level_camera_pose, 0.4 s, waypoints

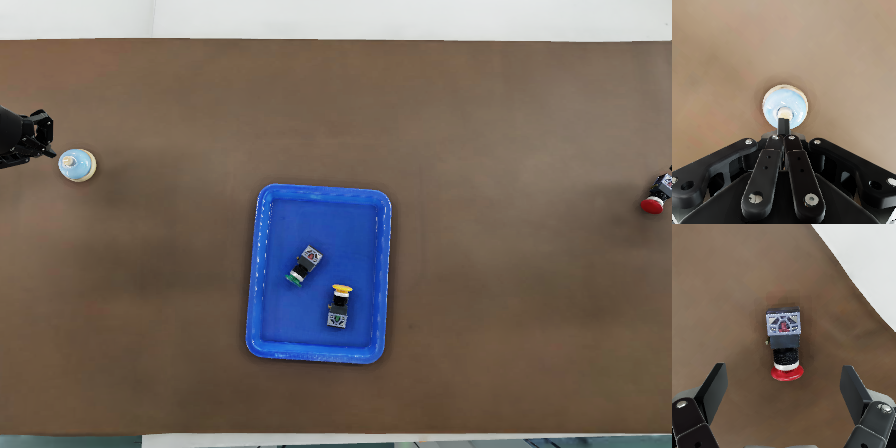R 668 779 165, -1 100 0, 72 0 -70, 87. L -514 771 219, 0 100 -1, 72 1 69, 1. Camera 866, 1 99 11, 100 -1 0
R667695291499600500572500430087 L371693305500600499572501569001

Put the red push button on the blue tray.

R667712290500600500572500430087 L371693305500600499573501569000
